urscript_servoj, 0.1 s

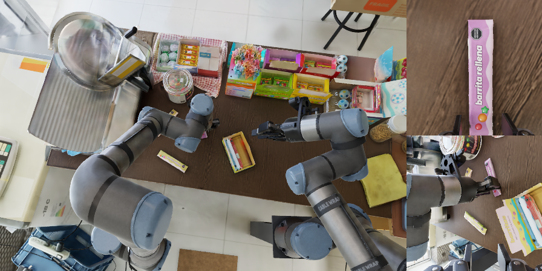R joints -67 -66 -132 -46 128 39, 339 -157 293, 8 71 -70, -8 -70 -71, 32. L joints -111 -108 -117 -45 90 -36, 427 34 26, 0 0 -100, 25 -97 0, 48. Camera 66 6 1203, 28 2 -96, 3 -100 -1
servoj([-1.1630, -1.1440, -2.3007, -0.8013, 2.2356, 0.6860]) # right
rq_move(161) # right
servoj([-1.9350, -1.8772, -2.0443, -0.7905, 1.5737, -0.6222]) # left
rq_move(114) # left

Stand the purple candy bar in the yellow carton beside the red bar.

rq_move(163) # right
servoj([-1.9305, -1.9026, -2.0471, -0.7641, 1.5730, -0.6273]) # left
rq_move(126) # left
